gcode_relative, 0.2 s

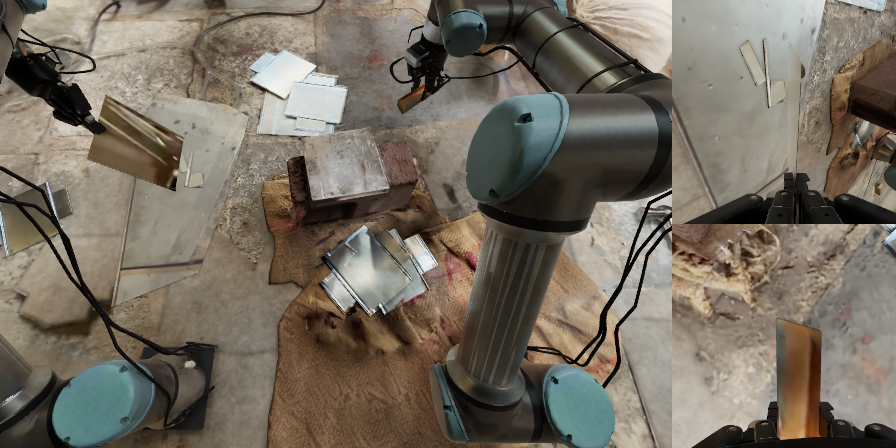R 762 -229 112, 0 0 -100, 78 63 0, 34. L 551 569 206, -46 -60 -65, 3 -75 66, 5. Camera 80 2 776, 38 1 -93, 1 -100 -1

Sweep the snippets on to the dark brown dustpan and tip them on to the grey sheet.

T1 G91 G1 X0.1 Y0.0 Z-5.7 A0.0 B0.0 C0.0 S0.0
T2 G91 G1 X-12.4 Y-32.8 Z12.0 A4.6 B0.5 C0.6 S0.0
